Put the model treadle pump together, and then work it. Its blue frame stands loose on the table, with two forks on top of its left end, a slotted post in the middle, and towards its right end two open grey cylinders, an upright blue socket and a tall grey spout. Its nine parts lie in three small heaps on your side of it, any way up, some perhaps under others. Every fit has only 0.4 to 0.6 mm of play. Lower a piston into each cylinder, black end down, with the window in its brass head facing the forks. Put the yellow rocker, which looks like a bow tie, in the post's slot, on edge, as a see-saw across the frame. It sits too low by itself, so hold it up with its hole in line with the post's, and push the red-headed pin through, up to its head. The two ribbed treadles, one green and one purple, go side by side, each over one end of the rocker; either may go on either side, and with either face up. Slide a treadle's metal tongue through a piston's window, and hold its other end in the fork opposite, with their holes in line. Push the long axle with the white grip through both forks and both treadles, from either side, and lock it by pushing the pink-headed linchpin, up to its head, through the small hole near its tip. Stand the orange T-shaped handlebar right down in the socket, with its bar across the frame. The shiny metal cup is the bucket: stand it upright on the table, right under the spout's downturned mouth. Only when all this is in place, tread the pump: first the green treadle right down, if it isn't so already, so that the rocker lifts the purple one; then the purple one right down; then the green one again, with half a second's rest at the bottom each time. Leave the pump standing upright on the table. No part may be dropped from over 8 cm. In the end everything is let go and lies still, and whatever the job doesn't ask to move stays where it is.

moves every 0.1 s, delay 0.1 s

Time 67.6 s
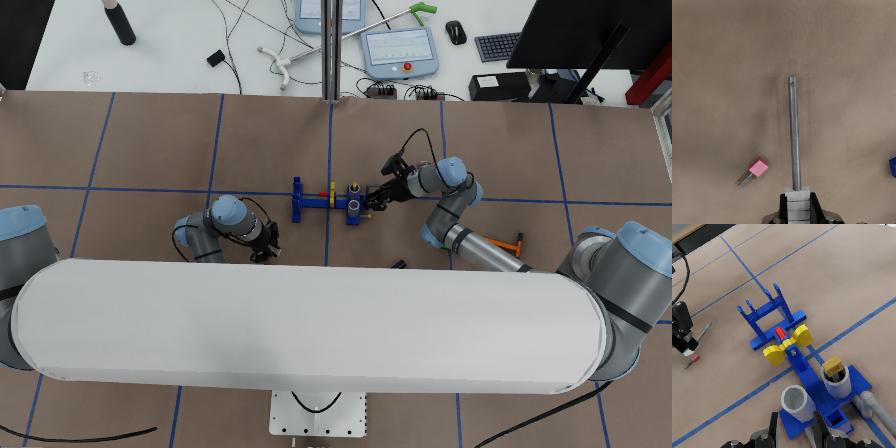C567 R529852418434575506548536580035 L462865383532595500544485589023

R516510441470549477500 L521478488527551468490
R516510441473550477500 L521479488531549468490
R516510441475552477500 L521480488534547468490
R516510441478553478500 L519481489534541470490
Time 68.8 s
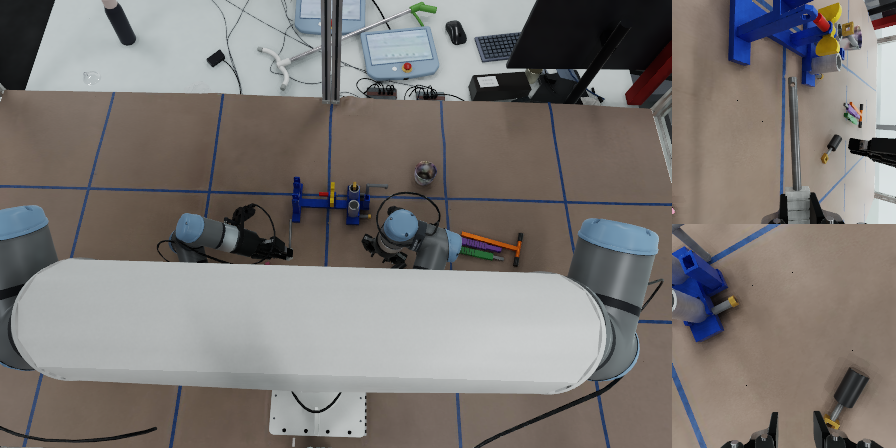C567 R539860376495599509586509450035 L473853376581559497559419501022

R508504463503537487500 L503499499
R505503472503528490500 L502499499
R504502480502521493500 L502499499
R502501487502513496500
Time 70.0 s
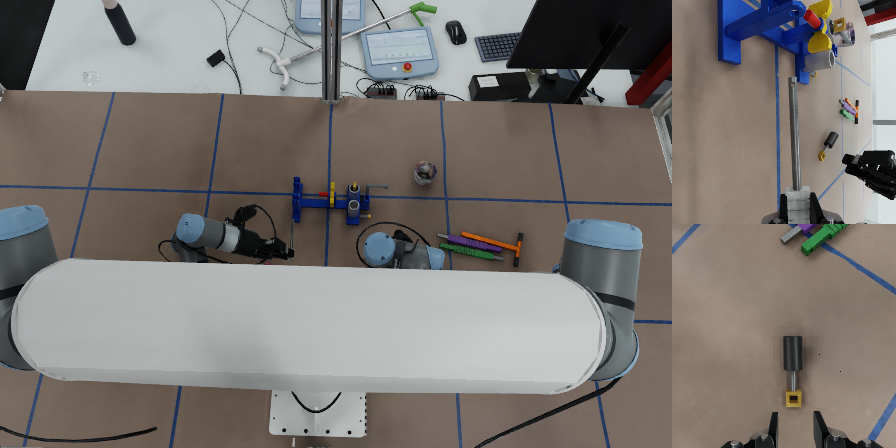C567 R542861364513599510559500420035 L474853376582558497558418498022

R501502500498472493500
R502503501497459489500
R502505501496446485500
R503505502495437482500
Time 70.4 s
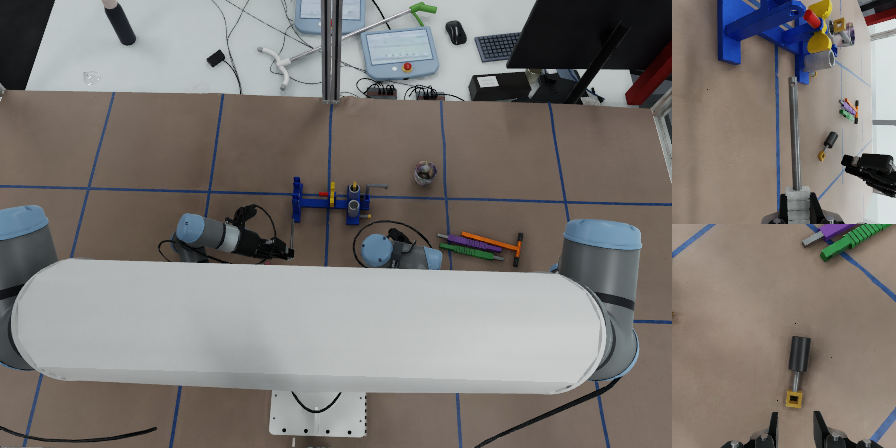C567 R541861364516598512574496433035 L474853376582558497558418498022

R503505502493431479500
R503506502491429477500
R503506502489428475500
R503506502487427474500
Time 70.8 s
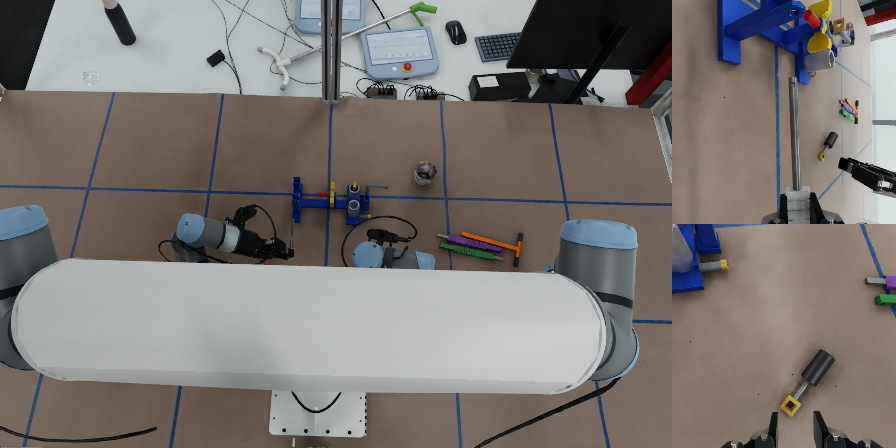C567 R542862365523596517596480482035 L474853376582558497558418498022

R504505501486428473500
R504505501484428472500
R504505501482429471500
R504505502481430469500
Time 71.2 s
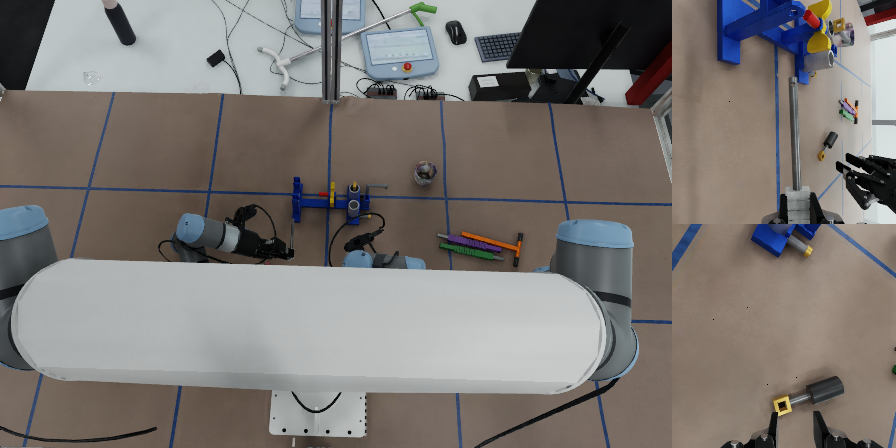C567 R542863365532592523582461541035 L474853376582558497558418498022

R503506502480431468500
R503506502478432467500
R503505502477433466500
R503505502475434465500
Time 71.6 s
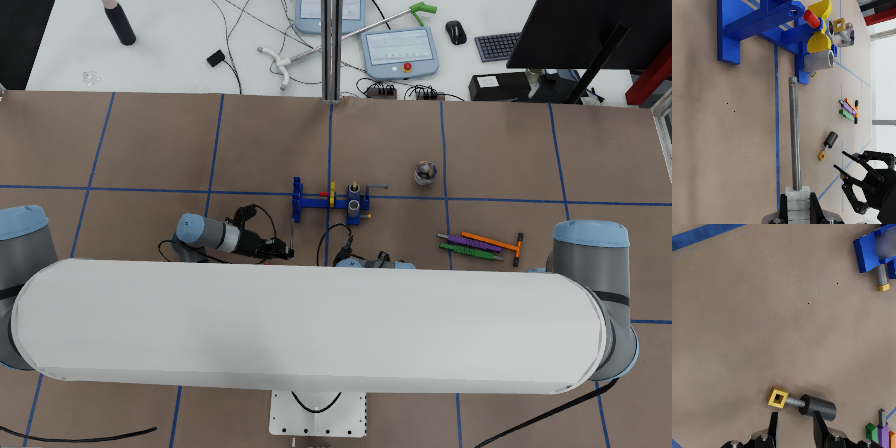C567 R543864365540587529533457584035 L474853376582558497558418498022

R503505502475437464500
R503505502474440465500
R503506501477448468500
R503507501479456471500
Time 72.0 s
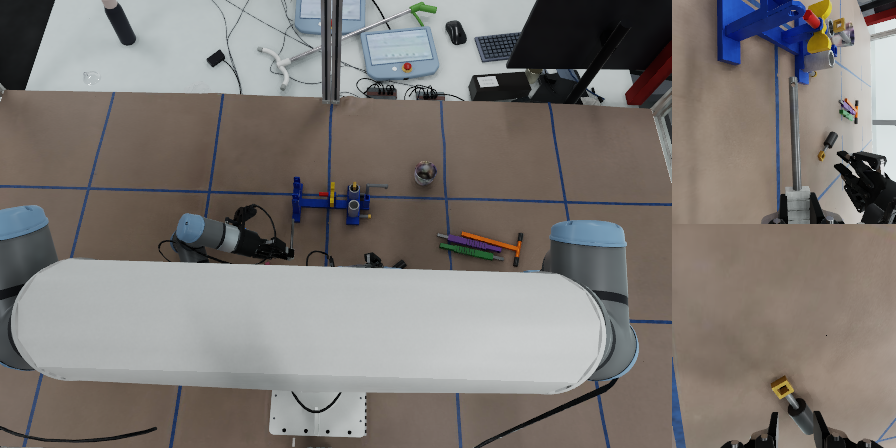C567 R544865366547581535474475593035 L474853376582558497558418498022

R503514501484468479500
R503521501489478485500
R503526501493487491500
R502528502496493495500
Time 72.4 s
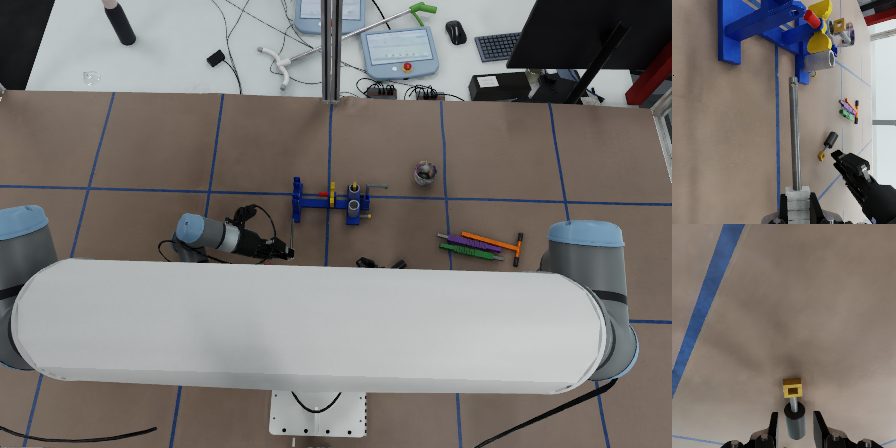C567 R544868366551577538445496583035 L474853376582558497558418498022

R502524502498496497500
R503520502
R503514501
R503509501
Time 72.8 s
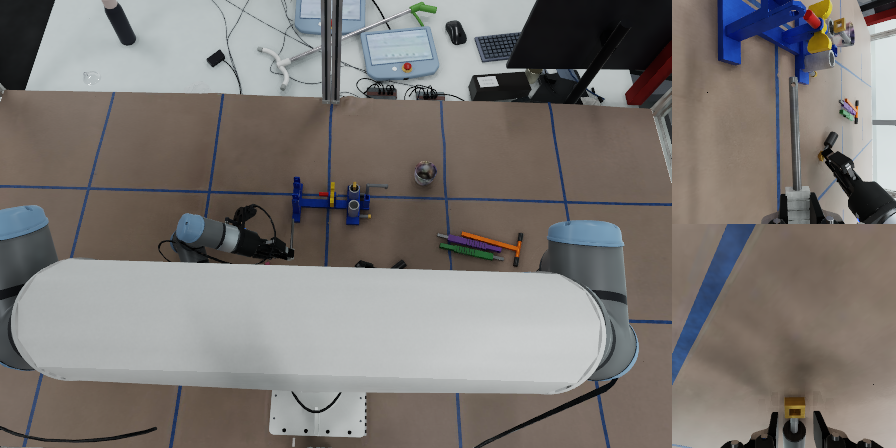C567 R544874366552577538441499581035 L474853376582558497558418498022

R503506500
R503504500
R502503500
R502501500
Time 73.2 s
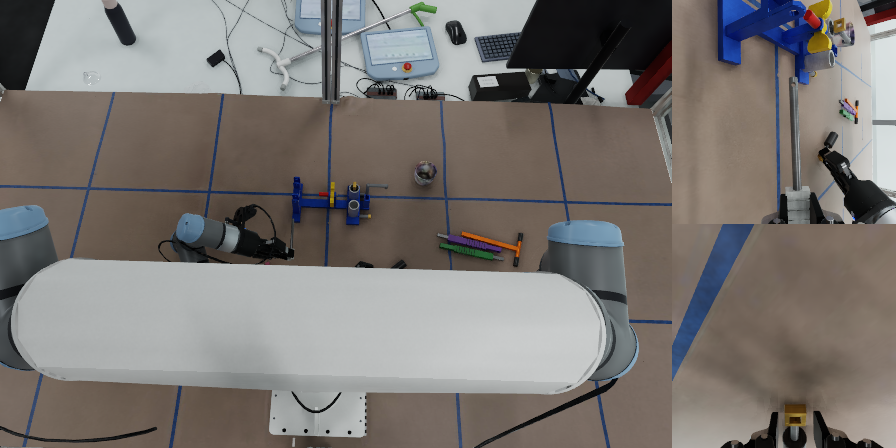C567 R545875366552576538440500580035 L474853376582558497558418498022

hold
hold
hold
hold
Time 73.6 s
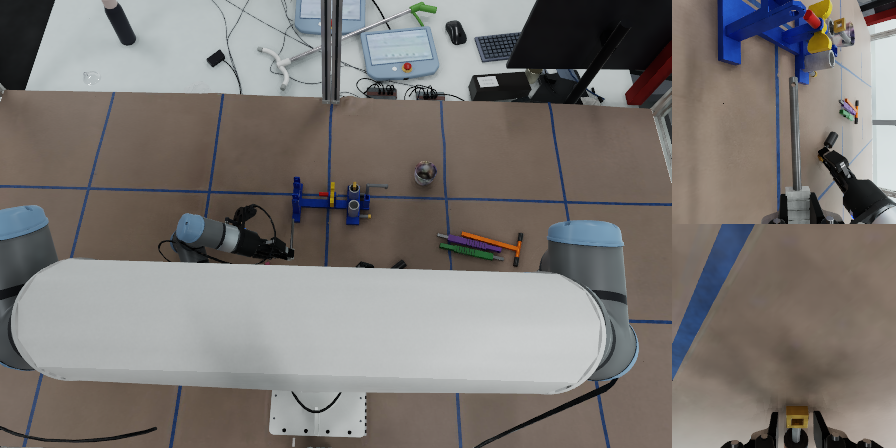C567 R545876366552576538440500580035 L474853376582558497558418498022

hold
R499499500500500501464
R499499500500500501464
R499500500500500501464
hold
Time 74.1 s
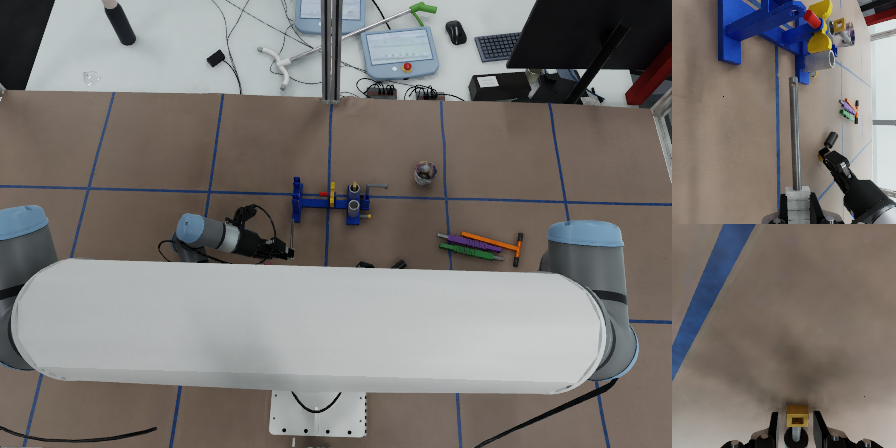C567 R545876366552577538440500580027 L474853376582558497558418498022

R500500500500500500480
R500500500500500500480
R500492501500501500480
R500484501
R496476509500502507490
R492470516499503514490
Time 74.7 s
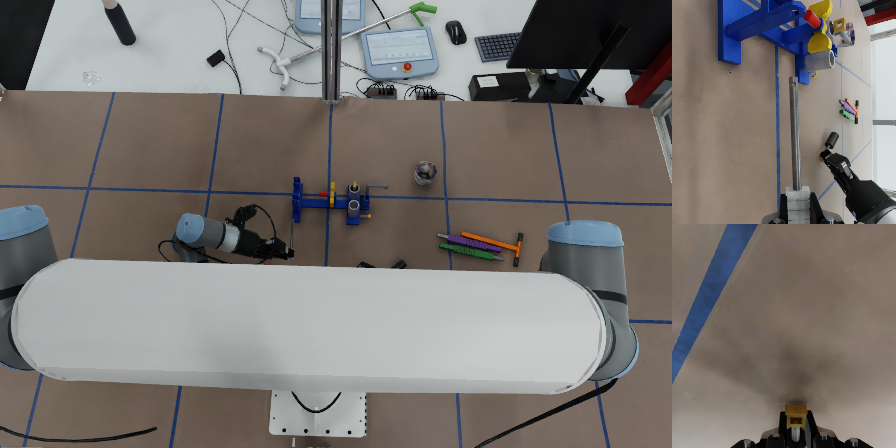C567 R545874366551577538441500580020 L474853376582558497558418498022

R487467528498505525490
R483465537496506534490
R480463544495508540490
R478461548494509544490
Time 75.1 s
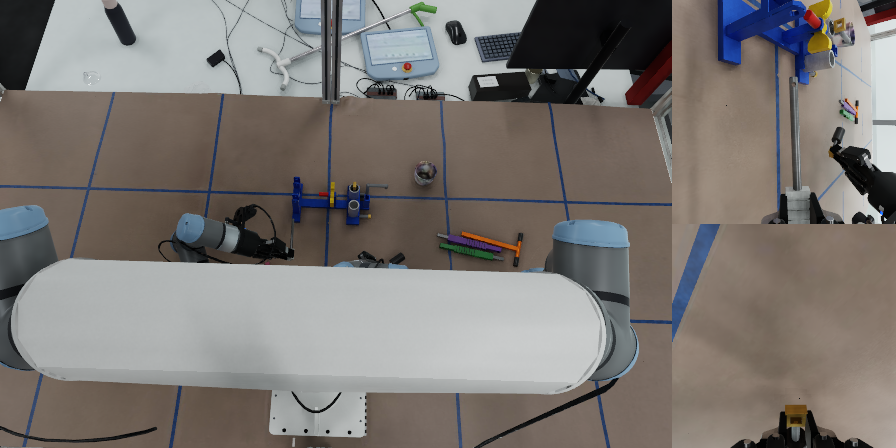C567 R542867372538585535445490583020 L474853376582558497558418498022

R476460549493510545490
R476459550491510546490
R476458550490511546490
R476458551489511546490
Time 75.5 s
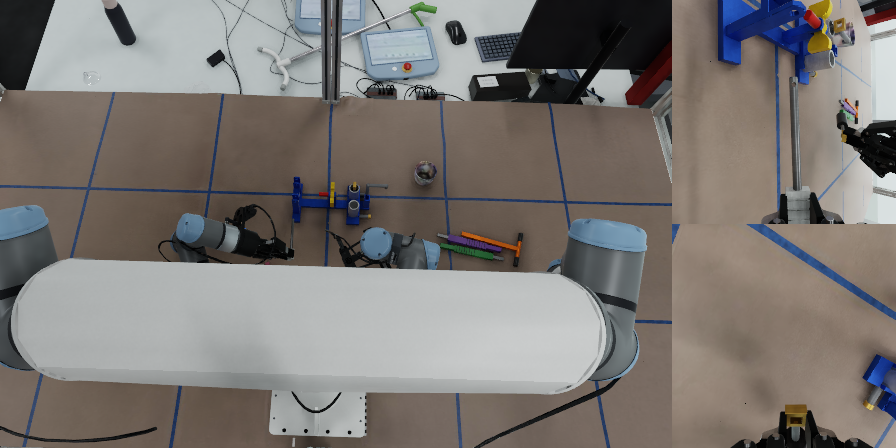C567 R537858384506596528459477588020 L474853376582558497558418498022

R476458551487511545490
R478459551486510544490
R478459551484510544490
R479459551483509544490
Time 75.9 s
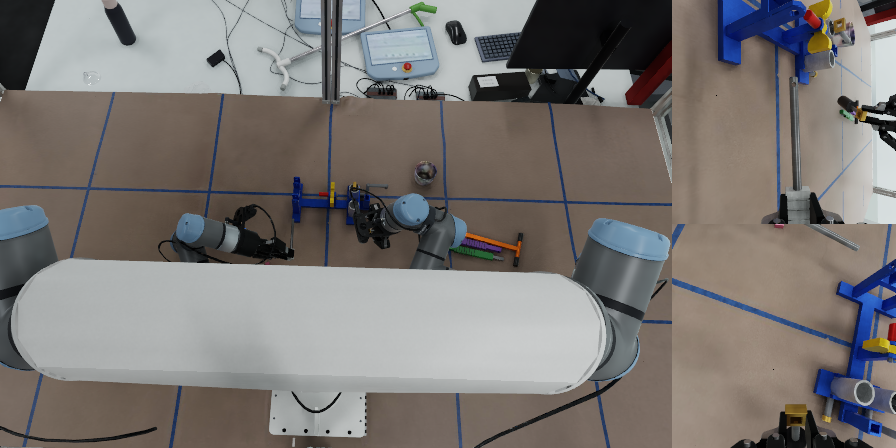C567 R531849396471594521478473594020 L474853376582558497558418498022

R480461550482509543490
R480463550481508543490
R481476547481507540490
R483489544481505537490
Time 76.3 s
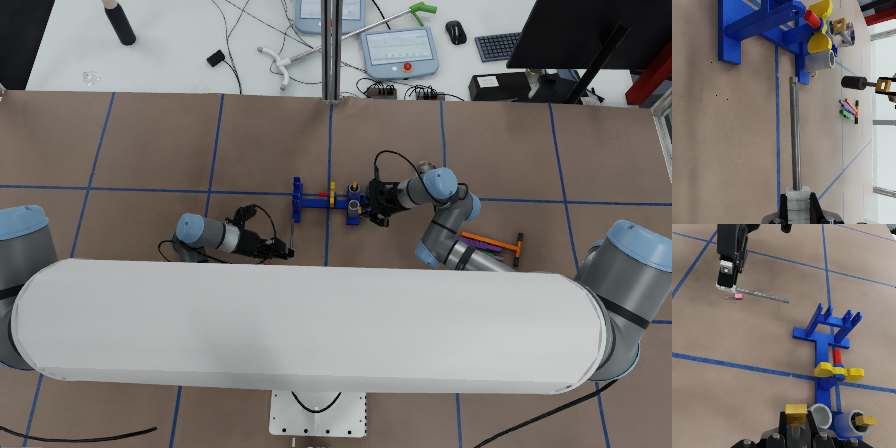C567 R525840408440579512495481598020 L474853376582558497558418498022

R487499537483504531490
R489506532485503526490
R492507524489502520490
R494506518491501514490
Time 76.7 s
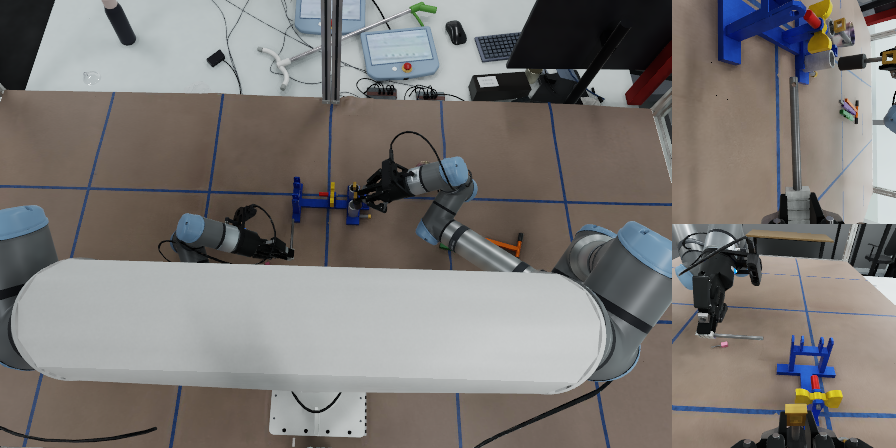C567 R521838418420560505502494600020 L474853376582558497558418498022

R496504512495501509490
R498502507497501505490
R499501505498501503490
R499500503
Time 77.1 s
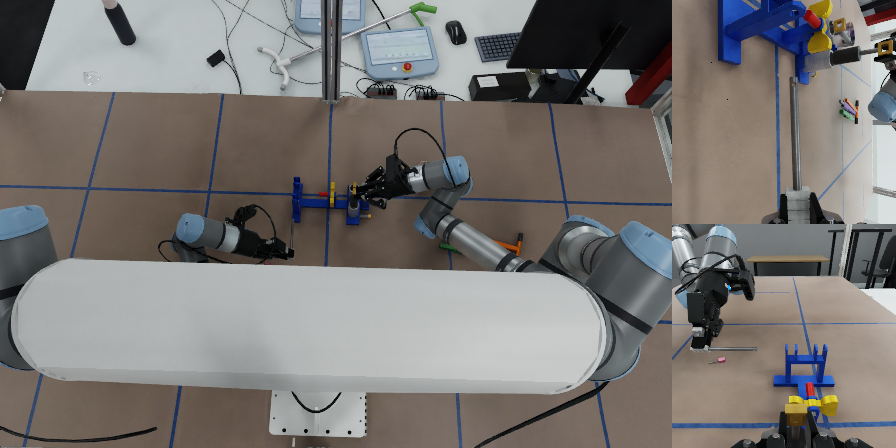C567 R520840421415552503503500600020 L474853376582558497558418498022

R499500503
R499499503
R500499502
hold
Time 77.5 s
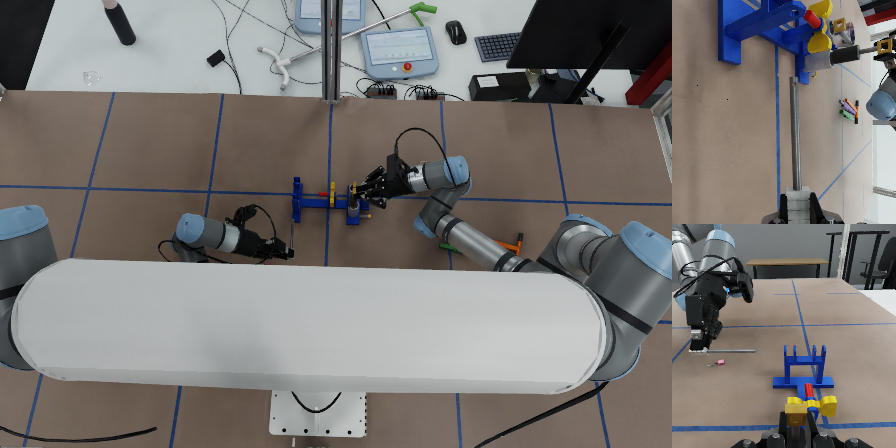C567 R520840421414551503504501600020 L474853376582558497558418498022

hold
hold
hold
hold
hold
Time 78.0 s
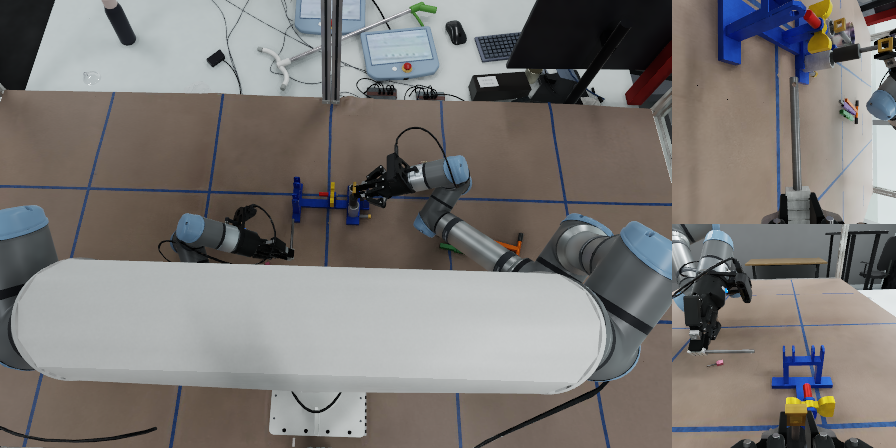C567 R520840422414551503504501600020 L474853376582558497558418498022

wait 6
R501501498500499501490
R503502497499499502490
R503503497
R502503498
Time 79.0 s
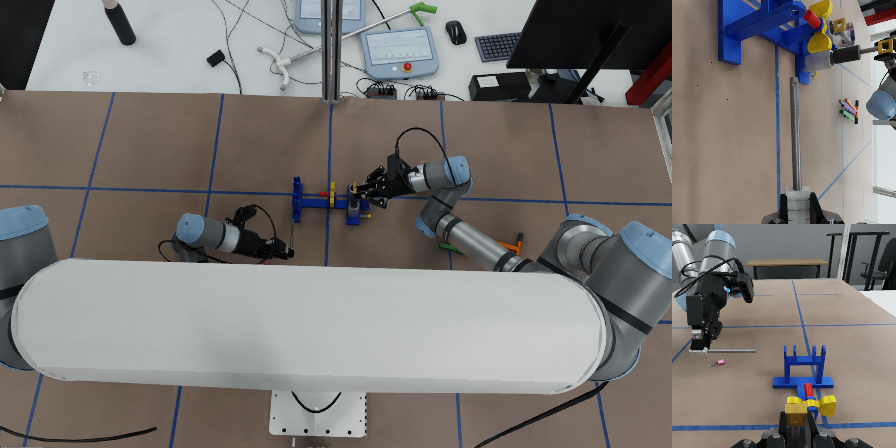C567 R521840421414551503503501600020 L474853376582558497558418498022

R500502499
R499502500
R498502500
R498502500
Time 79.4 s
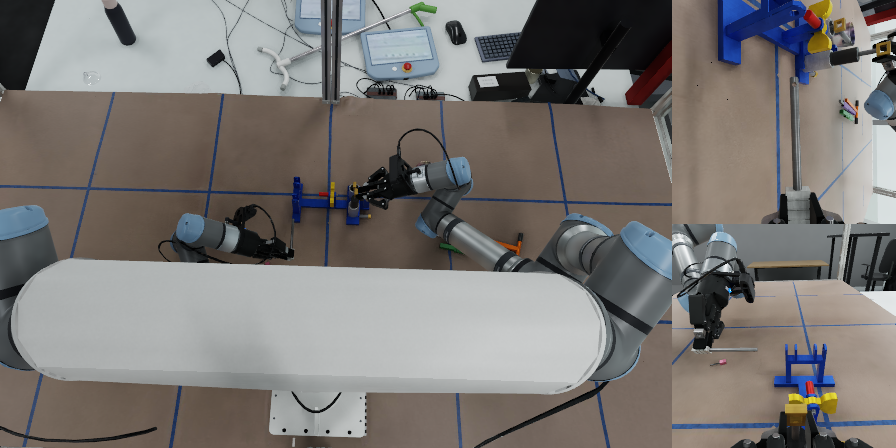C567 R522841421413550502503501600020 L474853376582558497558418498022

R498502500
R498503499
R498503499
R497503499
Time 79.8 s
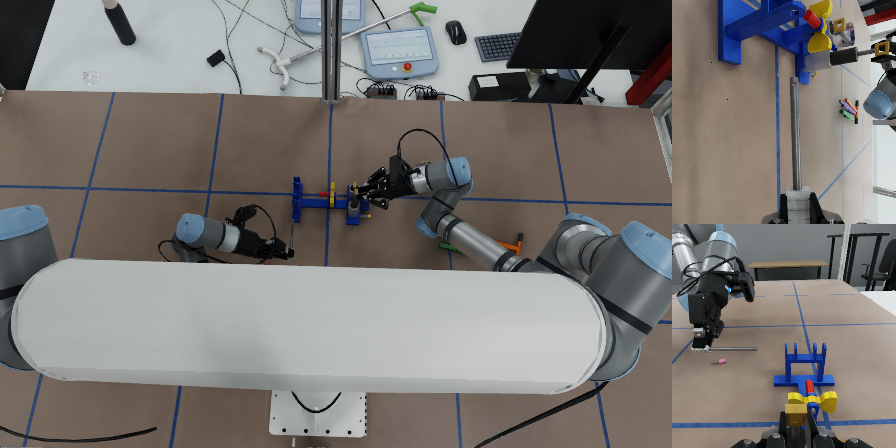C567 R522841421413550502503501600020 L474853376582558497558418498022

R497503499
R497503499
R498504499
R498504500
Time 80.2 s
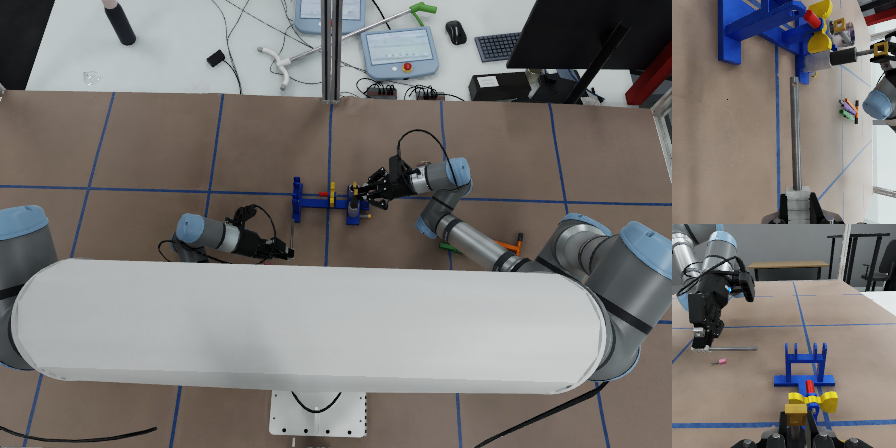C567 R521841421413550502503501600020 L474853376582558497558418498022

R499503500
R499502500
hold
hold
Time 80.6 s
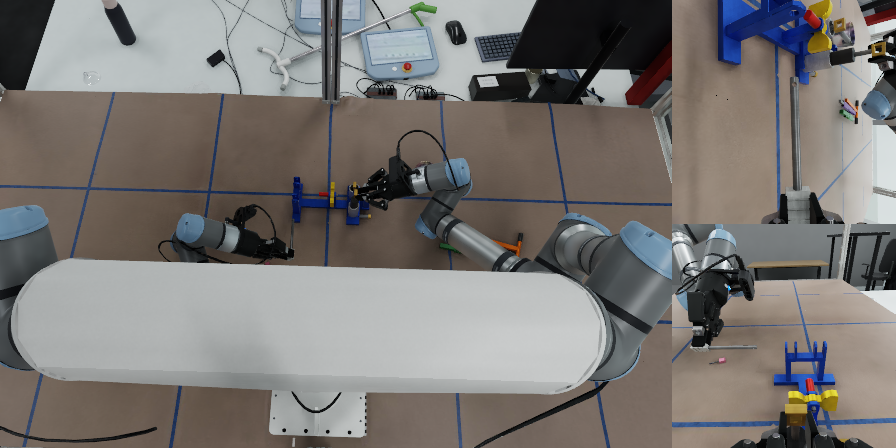C567 R521842421413550502503501600020 L474853376582558497558418498022

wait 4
R499501499
R499503499
R499506500
R499508500
R500510500
R500511500
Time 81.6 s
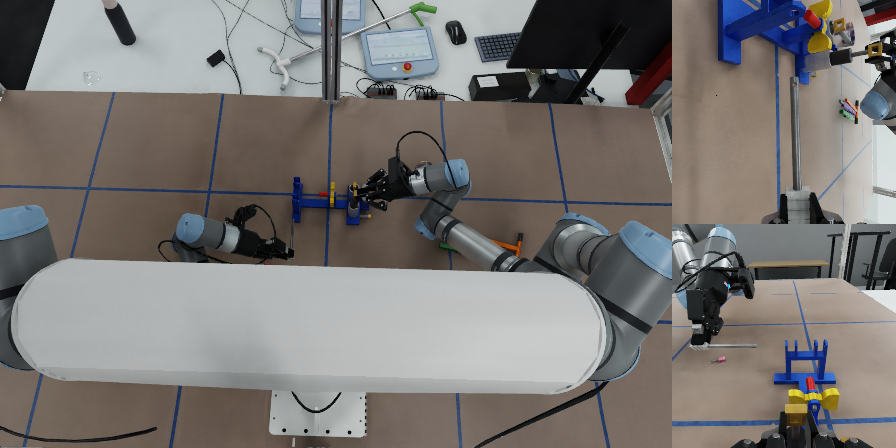C567 R521844421413550502503501600020 L474853376582558497558418498022

R500511500
R500512500
R500512500
R500512500
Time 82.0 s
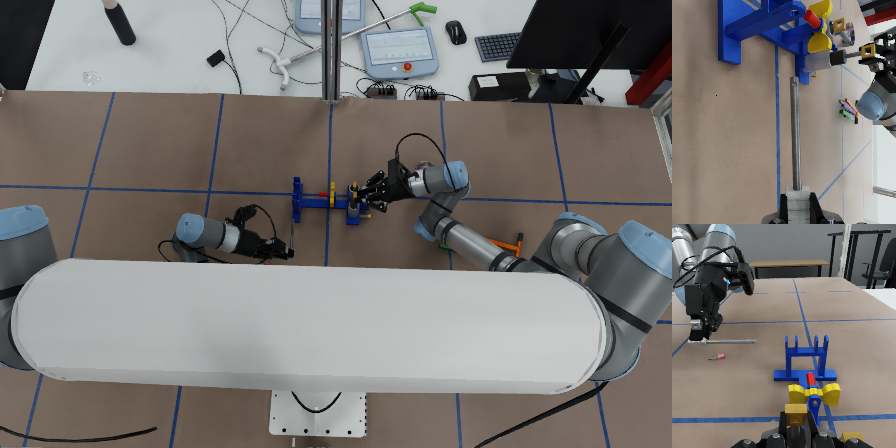C567 R521846421413550502503501600020 L474853376582558497558418498022

R500512500
R500512500
R500511500
R500511500
